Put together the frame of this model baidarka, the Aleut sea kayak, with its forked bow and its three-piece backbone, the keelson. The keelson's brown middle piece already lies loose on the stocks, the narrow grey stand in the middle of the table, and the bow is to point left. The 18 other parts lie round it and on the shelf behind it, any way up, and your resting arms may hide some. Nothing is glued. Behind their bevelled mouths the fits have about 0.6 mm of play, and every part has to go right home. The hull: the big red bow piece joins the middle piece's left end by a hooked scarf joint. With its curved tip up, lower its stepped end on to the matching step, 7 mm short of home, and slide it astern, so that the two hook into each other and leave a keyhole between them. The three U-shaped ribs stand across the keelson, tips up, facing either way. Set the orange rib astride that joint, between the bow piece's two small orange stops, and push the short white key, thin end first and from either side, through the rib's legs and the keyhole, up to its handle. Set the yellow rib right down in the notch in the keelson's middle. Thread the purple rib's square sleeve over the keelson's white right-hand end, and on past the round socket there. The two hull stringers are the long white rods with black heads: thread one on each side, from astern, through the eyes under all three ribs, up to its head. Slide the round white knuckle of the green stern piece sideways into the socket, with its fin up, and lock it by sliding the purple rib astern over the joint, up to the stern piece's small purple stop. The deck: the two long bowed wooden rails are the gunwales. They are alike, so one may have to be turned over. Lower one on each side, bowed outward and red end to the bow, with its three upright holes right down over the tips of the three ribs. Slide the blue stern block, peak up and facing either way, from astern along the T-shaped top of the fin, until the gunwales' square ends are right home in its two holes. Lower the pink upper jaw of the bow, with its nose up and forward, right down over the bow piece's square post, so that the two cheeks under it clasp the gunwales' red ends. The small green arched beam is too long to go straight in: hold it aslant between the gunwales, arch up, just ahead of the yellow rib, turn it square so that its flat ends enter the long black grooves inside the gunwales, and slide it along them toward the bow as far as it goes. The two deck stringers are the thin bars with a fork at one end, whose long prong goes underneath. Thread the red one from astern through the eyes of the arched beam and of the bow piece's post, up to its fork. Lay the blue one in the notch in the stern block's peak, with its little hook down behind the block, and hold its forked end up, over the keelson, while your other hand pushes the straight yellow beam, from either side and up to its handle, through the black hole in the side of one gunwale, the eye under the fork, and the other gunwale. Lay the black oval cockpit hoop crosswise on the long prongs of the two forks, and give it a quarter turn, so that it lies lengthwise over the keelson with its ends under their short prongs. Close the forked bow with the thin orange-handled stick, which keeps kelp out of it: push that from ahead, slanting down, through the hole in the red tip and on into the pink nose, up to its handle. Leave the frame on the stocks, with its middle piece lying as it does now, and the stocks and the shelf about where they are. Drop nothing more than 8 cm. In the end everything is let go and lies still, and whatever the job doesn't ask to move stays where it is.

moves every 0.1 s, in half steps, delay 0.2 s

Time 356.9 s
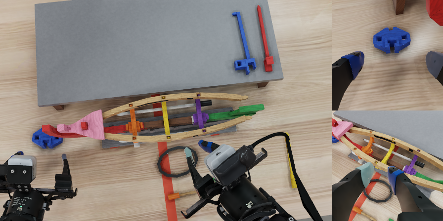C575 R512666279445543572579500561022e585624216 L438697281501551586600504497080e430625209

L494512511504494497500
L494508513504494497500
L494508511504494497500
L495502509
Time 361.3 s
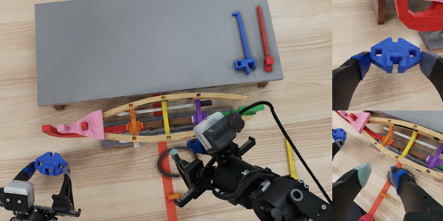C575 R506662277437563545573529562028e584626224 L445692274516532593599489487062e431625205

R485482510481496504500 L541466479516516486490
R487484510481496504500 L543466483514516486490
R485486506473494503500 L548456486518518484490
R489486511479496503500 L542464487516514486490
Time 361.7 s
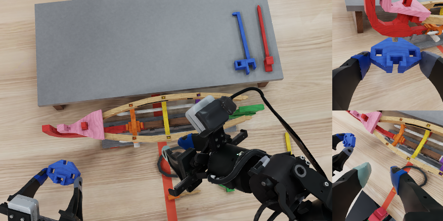C575 R502659276433567531569542559028e581628229 L453685270529520594595483474062e431624203

R489484511479496503500 L542464489514514486490
R485486504471494502500 L552456491518518484490
R487486508479496503500 L545462492516516486490e507504493
R489486511479498503500 L543462498516514486490
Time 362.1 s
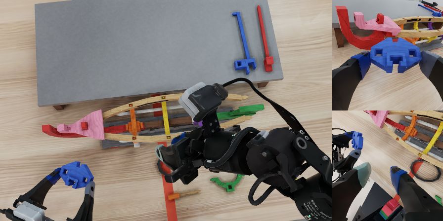C575 R499657275430570514565554553028e577629235 L462677268541506591590478461062e431624203

R485486504471494502500e462512525 L546452502518516484490
R487486508479496503500e461514519 L540460501516514486490
R485484510479498505500 L539458509518514486490
R485488504475496505500 L541458513518516484490
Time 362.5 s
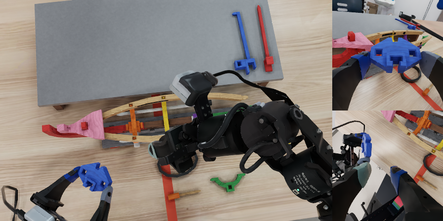C575 R496654276428570499562564546028e572631241 L471670267552492585582476448062e432625203

R485486508477496503500 L538458515516514486490
R493492507488498500500 L521474511509508491490
R491498505492498501500e477508505 L517480512509506493490
R490502499492498501500e476510501 L516480516509508491490
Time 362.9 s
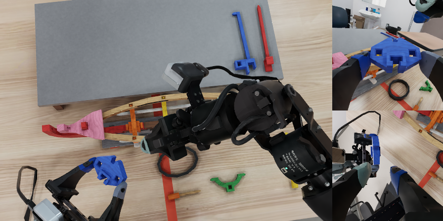C575 R494652276427567487559572537028e567632244 L478663269558480579575475438062e433627205

R488500500494500501500 L516480518509508491490
R494502501494500501500 L510484515507506495490e514512504
R494502501 L509488511507504495490e512510500
R494502501496500499500 L504488513505500495490
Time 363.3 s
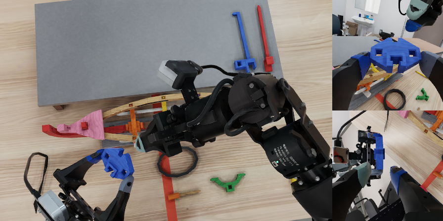C575 R492651276426565483558574534028e563633245 L482660272562473574569475433062e434629208

R494500501496498499500 L509492507504504497490
R496500501494498499500 L509488509507504495490
R494500499 L507490509505504495490
R496500499 L503492506
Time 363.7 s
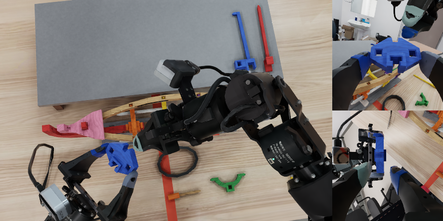C575 R491652276426565481558575532028e562633246 L483658274563469572567476430062e436630209

L499494504
hold
hold
R490510499
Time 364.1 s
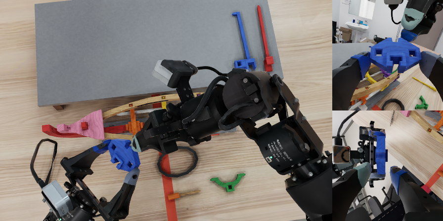C575 R490652276426564480557576532028e561633246 L484658274563467570566475429062e436630210

R482516496
R479518493498500502500
R484516496
R488516496
R489514494
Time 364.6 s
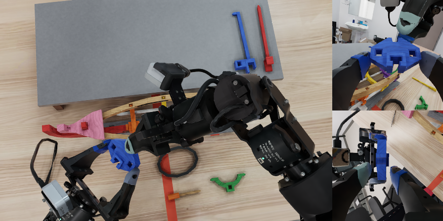C575 R487654275426564479557576531028e560633246 L484657275563467570566475429062e436630210

R489514494
R489514494
R489514494
R493510495
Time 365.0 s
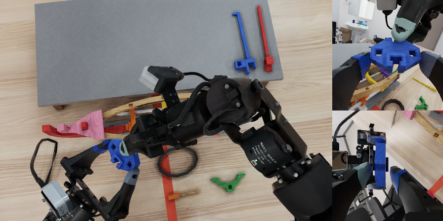C575 R485656275426564479557576531028e558634246 L484657275563467570566475429062e436630210

R498506498500500500478
R500504500500500500478
R500502500500500500489
R500504500500500500494
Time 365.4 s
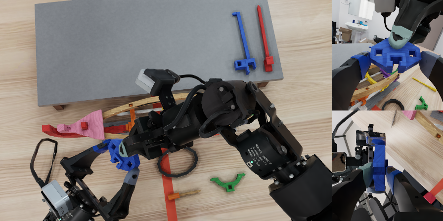C575 R484657274426564479557576531015e557634245 L484657275563467570566475429062e436630210

R500502500500500500494e493504493
R500502500500500500494
hold
hold
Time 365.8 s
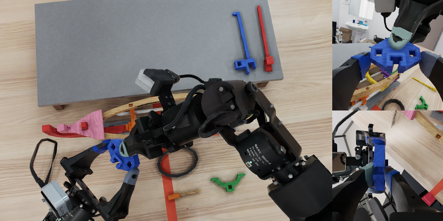C575 R484657274426564479557576531013e557634245 L484657275563467570566475429062e436630210

hold
hold
L500500500500500500514
L500500500500500500514
L500500500500500500511
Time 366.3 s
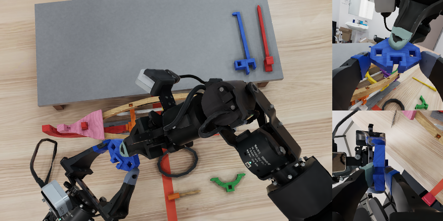C575 R484657274426564479557576531013e556635245 L484657275563467570566475429063e436630210

hold
hold
hold
hold
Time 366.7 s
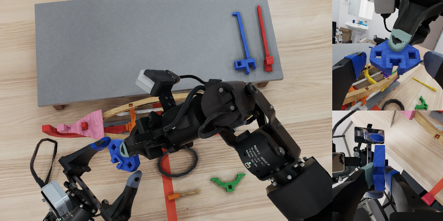C575 R484658274426564479557576531013e556635245 L484657275563467570566475429075e436630210

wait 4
L481510477
L461520457
L470522464
L495526479502502516500
L509522489510504530500
R524482505 L516524498513504536466
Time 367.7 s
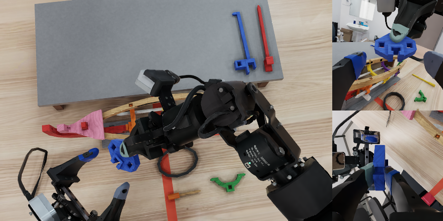C575 R484658274426564479557576531013e557635245 L479659270564467570566477429075e435630209

R545462512 L523518509514506534466
R540468515 L519508509509504521478
R548482520511508491490 L517506508510504519500e504504497
R562492518514510484490 L519510507511504524500e504502497
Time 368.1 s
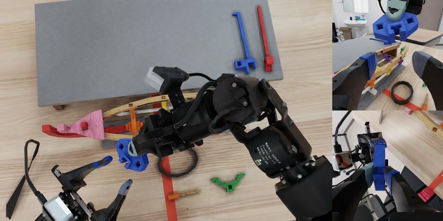C575 R488654275426564478557577530013e560634245 L483663270572476565566497425043e435629209

R572496520517512480490 L516508514511500522500
R572508520514512482490 L523510507509504523500
R572516518514512482490 L523508511509504523500
R574520520515512480490 L523506511511504524500
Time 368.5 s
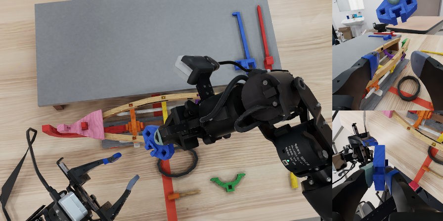C575 R500652279431572489566568533013e567631244 L486665271577484561563512424041e435629210

R572520522517512480490 L521508511511504524500
R572522523516514482490e549476480 L521508509511504524500
R570522521514512482490e547474480 L521508509511504524500
R570524521515512480490 L521508509511504524500
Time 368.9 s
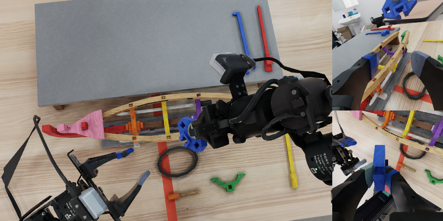C575 R513656283441581503577555533013e575629240 L491667273581493558557527423041e435629211

R568526523517512480490 L521508511511504524500
R570526523515512480490 L521506511511504524500
R568526523514512482490 L521506511511504524500
R569526525514512482490 L521506511511504524500
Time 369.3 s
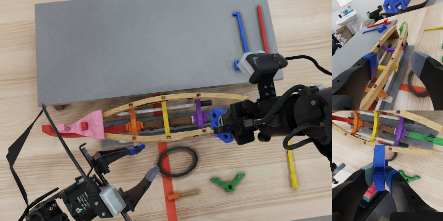C575 R527661288453587517586541531013e582625236 L495669275583503555549542424041e434629213

R570528523515512480490 L521506511511504524500
R570530523515512480490 L523506511511504524500
R570530523513512481490 L523506511513504524500
R570530523513514481490 L523506511511504522500
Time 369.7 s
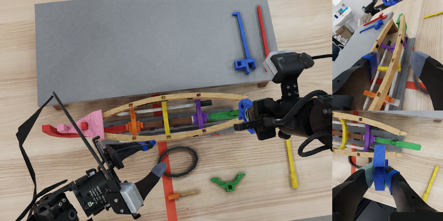C575 R539665293466589530593526528013e586622233 L499672277584515553538555425041e434629215

R565534527515514480490 L523506511512504520500
R555536523513512481490 L521504511510504519500
R546532520508510485490 L517504508508502517500
R534528515506508489490 L515502506508502513500
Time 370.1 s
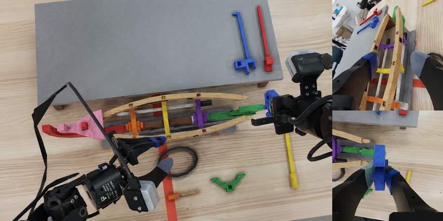C575 R552671299481589542597511521013e588621230 L503674280582525552526565429041e435629217

R521518509505506495490 L512502502505502507500
R503516506503504496490 L509504505503502504500
R494520503503502496490 L509508507501502506500
R488520502 L509510509501500506500
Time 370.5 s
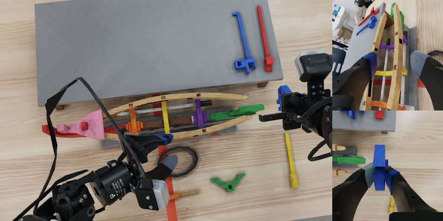C575 R557675302489588547599503517013e587622230 L505674281580529552519570431041e436630219

R491514507503502496490 L507510507501500506500
R493512507 L505510505
R491512507502502498490 L505510505501500504500
R493510507504502497490 L505510505503500504500
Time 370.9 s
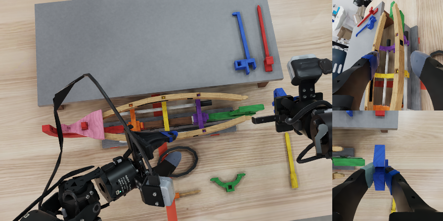C575 R556679302492588547599501516013e585624230 L507675282580531552516572432041e437630220

R493508507 L505506505501500504500
R496504503 L502504502
hold
R501498504
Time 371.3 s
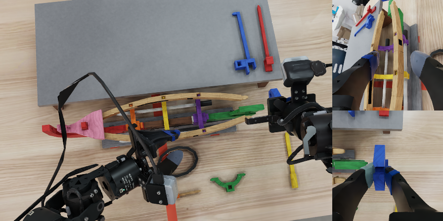C575 R554681302493587549599499515013e583626230 L508677283579533552514573433041e438631221

R501498504
R501498504
hold
hold
hold
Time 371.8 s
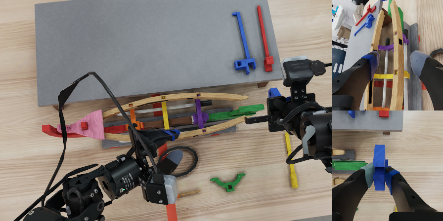C575 R554681302493587549599499515013e583626231 L508677283579533552514573433041e438631221

R492502499 L505506505
R486502498 L509514511
R486502498 L508516515502502500500
R494500499 L506516513
L503510510
L505508509
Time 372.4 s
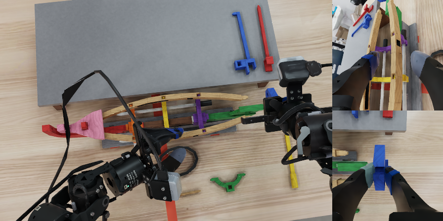C575 R553682302494587549599499514013e582626231 L509680285579533551513573433041e441632223

L503508510
L505508511
L503510510
L505510511
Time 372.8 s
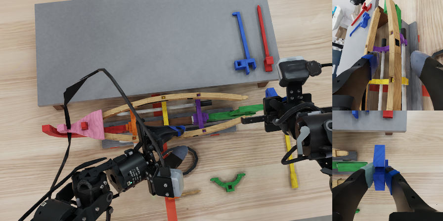C575 R553682303494587550599499514013e582626231 L510682286579533551513573433041e443633225

L501506508502500498466
L499500504502500498466
L498498502500500500480
L500498502500500500492
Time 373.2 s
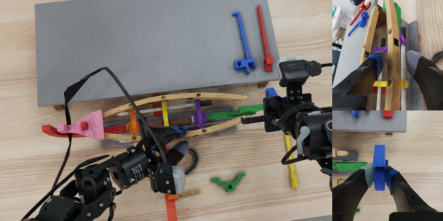C575 R553682302494587549599499514013e582626231 L511684288579533551513573433022e445634226

L500498502500500500492
L498498502500500500492
hold
hold
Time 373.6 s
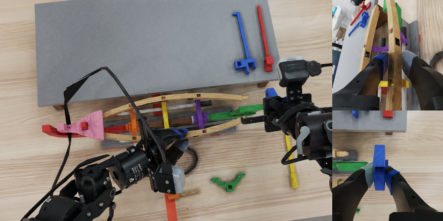C575 R553682302494587549599499514013e582626231 L511684288579533551513573433016e445634226

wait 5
R494500499500500500508
R488500498
R482500498
R486498500
R486498500
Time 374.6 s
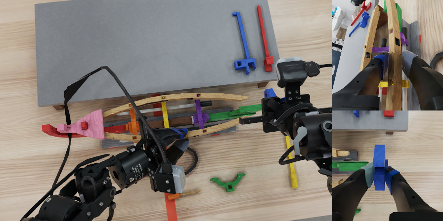C575 R552682302494587549599499514013e582627231 L511683288579532551513573433016e445634226

R484498498
R478500495
R480500495
R478500495
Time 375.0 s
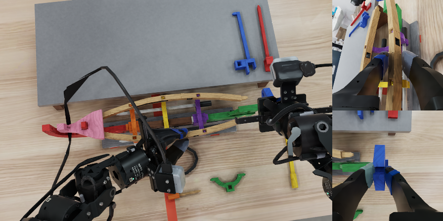C575 R550682302496587550599497513013e581627231 L511683288579532551513573433016e445634226

R472500494e483514494
R469500492499496506500e481516493
R469500494499496508500
R500500500500500500500
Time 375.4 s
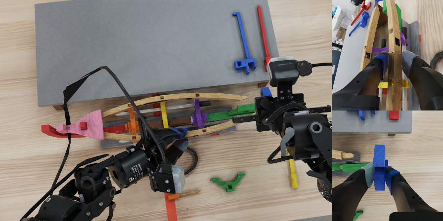C575 R548681303497587550599496513013e579629232 L511683288579533551513573433016e445634226

R500500500500500500500
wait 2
R499502496498498502500
R497504494
R493502495
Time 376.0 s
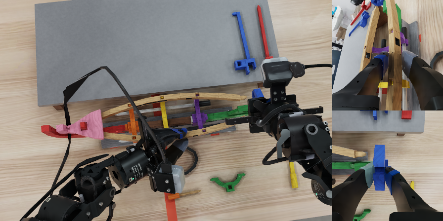C575 R546681302494587550599499514013e578630231 L511683288579533551513573433016e445634226

R488500496
R488500498
R486502496
R484500496
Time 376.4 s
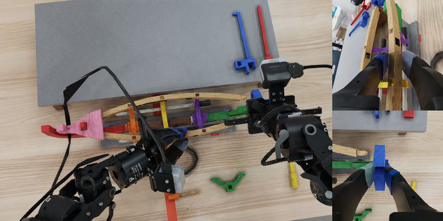C575 R545681302494587549599499514013e578630231 L511683288579533551513573433016e445634226

R488502496
R488502496e491508493
R494500497e493506493
R496500497
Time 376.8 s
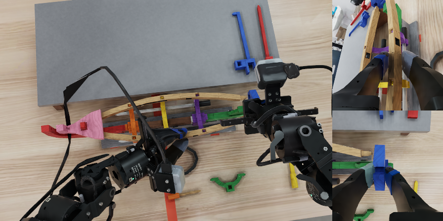C575 R543681301494587549599499514013e577630231 L511683288579533551513573433016e445634226

hold
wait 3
R494500499 L500500500500500500508
R488500498
R486500498
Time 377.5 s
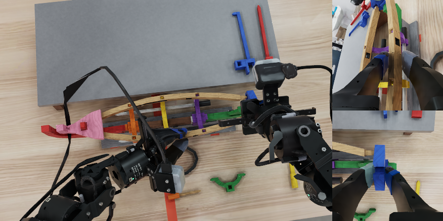C575 R543681301493587549599500515013e576631231 L511683288579533551513573433016e445634226

R484500498
R482502496
R482502496
R480502495497496504500e483510494 L502500498
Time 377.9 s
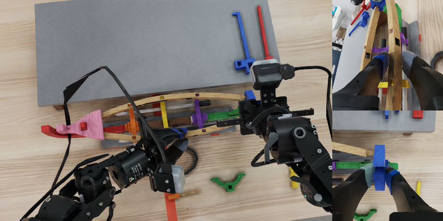C575 R542681301495587550599498514013e575632231 L511683288579533552513573433016e445634226

R479502493497496506500e483510492 L503500496
R486500496 L503500496
R496500497
R496500497
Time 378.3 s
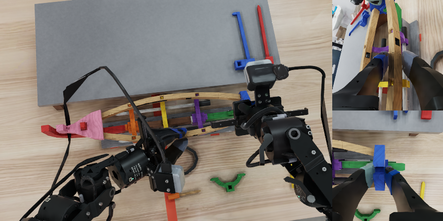C575 R539681301493587549599499516013e573633230 L511683288579533552513573433017e445634226

R496502497
R496502497
R496502497
R496502497
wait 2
R498500500500500500525 L502500498500502500525
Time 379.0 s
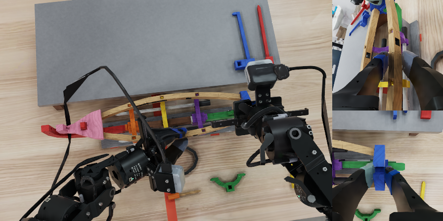C575 R539681301493587549599500515013e573633230 L511683288579533552513573433017e445634226

R498500500500500500525 L502500498500502498525
R504500503500500498515 L500502500500500500516
R504498503 L497502504
R504498503
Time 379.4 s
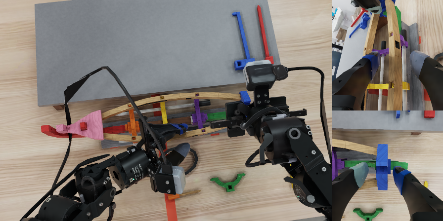C575 R538682300491587549599501515036e572633230 L512683288580532551513573433040e445634226

hold
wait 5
R501472494 L493476489
R502444486 L487452478
R501448464500498500500 L486450472491498493500
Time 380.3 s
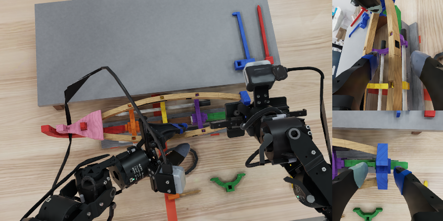C575 R538681300492587548599501515037e573633230 L511683288579533551513573433041e444634225

R504470440496498499500 L488462472481494487500
R502490436492500499500e502502452 L491476479483494492500
R498508439494500499540e489508444 L486488480485494492500
R492522436494500503540 L485492478481492489500
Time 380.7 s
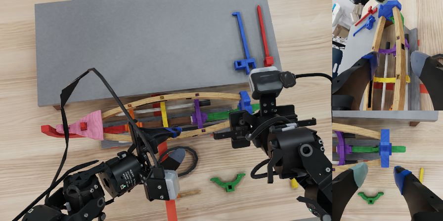C575 R539673292493588547599500516037e577631226 L508675283579533551518567428041e438631221

R493534429490498501539 L479500475479492491500
R493536432492500499519 L481500475479492491500
R490540434492500501508e478502439 L481502477479492489500
R486544434490500501500e470502436 L481502475479492489500
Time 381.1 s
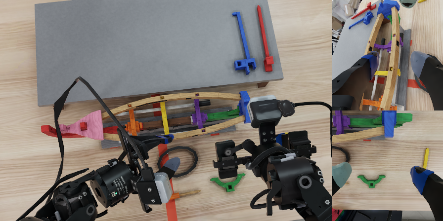C575 R539677280493590543599500516085e576631216 L505673279579534551526556422041e434629217

R486550440490502501500 L479502475479492491500
R485556448492500501500 L479502475479492489500
R484556450490498501500 L481502477481492491500
R485558476492500499500e465512487 L479504473477492489500
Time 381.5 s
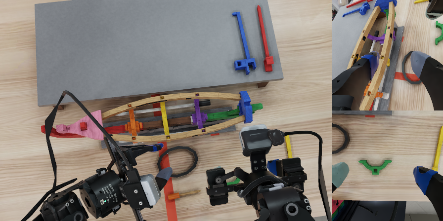C575 R537686270493592539599500516089e572632207 L501674275578536551535542416041e432627213

R485554504494500499500e459520505 L479502473477492489500
R486542512 L481504477481492491500
R498518518 L483500478481492491500
R499504508 L483500476479492489500
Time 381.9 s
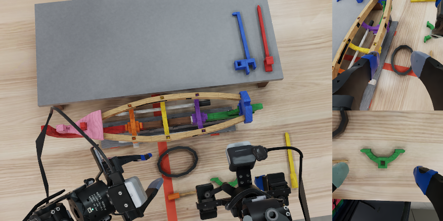C575 R533696265493594533598501518089e567633204 L497674271577538551543527414041e429624210

L483502478481494491500
L490502485489496494500
L491500489491496495500
L492500487491496495500
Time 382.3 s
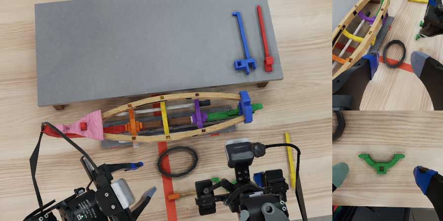C575 R533698266494594533598500517089e566634206 L493675267577540550549513414041e427621207

L490500487491496495500
L492500487489496494500
Re491502495 L492500487489498494500
Re491502495 L492498487491498495500
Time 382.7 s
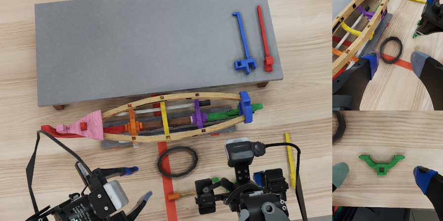C575 R533698266494594534599501517089e565634206 L491675265577540550552506415041e426620206

L495500491494498497500
R503502496 L501498496
R501502496
R501502496
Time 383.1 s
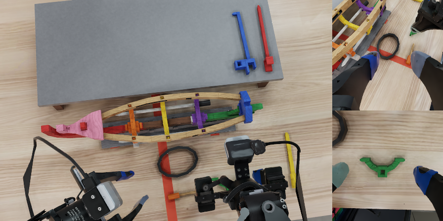C575 R533697267493594535599501517089e565634205 L490675263577541549554501416041e425619205

R503502496
hold
hold
hold
hold
